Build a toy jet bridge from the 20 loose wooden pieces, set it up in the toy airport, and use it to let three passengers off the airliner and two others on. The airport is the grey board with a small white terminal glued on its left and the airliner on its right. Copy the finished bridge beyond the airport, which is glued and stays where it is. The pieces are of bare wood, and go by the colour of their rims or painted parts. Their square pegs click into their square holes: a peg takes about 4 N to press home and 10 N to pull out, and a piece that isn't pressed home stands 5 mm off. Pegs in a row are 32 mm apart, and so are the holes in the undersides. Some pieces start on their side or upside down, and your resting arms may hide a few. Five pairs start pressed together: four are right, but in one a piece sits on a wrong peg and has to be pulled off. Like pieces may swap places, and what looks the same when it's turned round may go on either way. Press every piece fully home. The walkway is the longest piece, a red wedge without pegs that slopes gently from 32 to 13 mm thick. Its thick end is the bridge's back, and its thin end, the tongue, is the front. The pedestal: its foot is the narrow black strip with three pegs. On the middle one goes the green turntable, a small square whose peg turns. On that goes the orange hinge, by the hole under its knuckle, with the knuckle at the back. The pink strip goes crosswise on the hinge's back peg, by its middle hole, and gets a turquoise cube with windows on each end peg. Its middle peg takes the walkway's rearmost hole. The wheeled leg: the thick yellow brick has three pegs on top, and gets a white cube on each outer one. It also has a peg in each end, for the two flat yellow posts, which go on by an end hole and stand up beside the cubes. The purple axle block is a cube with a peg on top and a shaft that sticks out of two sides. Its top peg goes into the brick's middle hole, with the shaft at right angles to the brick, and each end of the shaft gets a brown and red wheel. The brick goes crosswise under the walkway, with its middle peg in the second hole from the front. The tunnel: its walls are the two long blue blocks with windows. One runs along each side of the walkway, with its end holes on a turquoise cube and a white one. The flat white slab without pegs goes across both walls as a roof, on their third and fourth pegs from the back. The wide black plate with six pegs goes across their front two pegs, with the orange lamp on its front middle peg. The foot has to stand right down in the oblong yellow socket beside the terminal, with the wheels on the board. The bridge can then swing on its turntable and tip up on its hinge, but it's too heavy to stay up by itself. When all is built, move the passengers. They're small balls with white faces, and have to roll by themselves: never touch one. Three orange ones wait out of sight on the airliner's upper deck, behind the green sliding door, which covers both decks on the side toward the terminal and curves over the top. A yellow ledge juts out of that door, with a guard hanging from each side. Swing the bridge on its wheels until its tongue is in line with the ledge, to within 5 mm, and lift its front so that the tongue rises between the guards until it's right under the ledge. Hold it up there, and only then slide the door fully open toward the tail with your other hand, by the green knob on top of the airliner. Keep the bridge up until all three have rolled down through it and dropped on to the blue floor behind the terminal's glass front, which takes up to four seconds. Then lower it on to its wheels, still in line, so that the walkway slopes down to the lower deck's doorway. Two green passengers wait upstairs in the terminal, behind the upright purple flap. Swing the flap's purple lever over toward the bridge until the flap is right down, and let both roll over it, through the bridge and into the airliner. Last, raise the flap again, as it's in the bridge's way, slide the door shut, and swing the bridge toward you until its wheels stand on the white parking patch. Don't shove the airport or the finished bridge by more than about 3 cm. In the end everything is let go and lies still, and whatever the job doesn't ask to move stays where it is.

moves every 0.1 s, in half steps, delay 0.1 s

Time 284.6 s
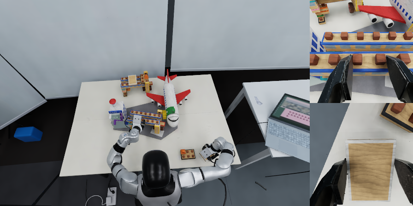C559 R575780318477596486447500585063e576717287 L466747367513551585599500486045e431738300

L503512495
L502512497
L502512497
L504512498
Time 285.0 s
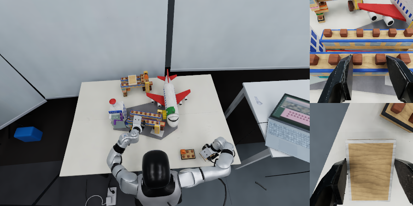C559 R575780318477596486447500585063e576717287 L466748367513552585599500486045e431739300

L504512498
L504514498
L506512497e508514498
L506508497e509512501
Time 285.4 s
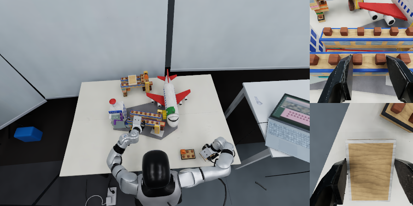C559 R575780318477596486447500585063e576717287 L466749367513551585599499486045e431740299

L503508495
L500508496
L503508495
L503508495
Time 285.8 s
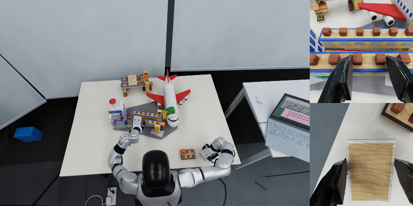C559 R575780318477596486447500585063e576717287 L466749367513551585599499486045e431741299

L505506496
L504506498
L504506498
L504506498
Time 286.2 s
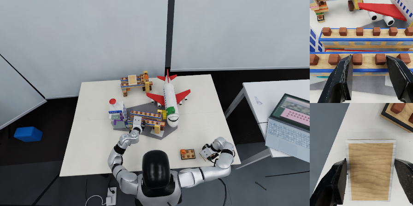C559 R575780318477596486447500585063e576717287 L466749367513551585599499486045e432741299

L501506498
L501506498
L501506498
L501500498
L501494498
L501494498
L501494498498502499490
L498496499
L497496501
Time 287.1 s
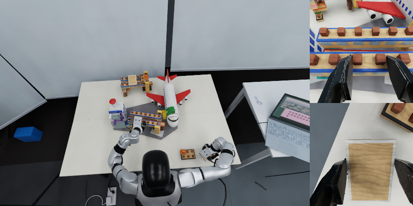C559 R575780318477596486447500585063e576717287 L467749366513552584599500484045e432741299

L496498502
L496500502
L496502502
L496506502
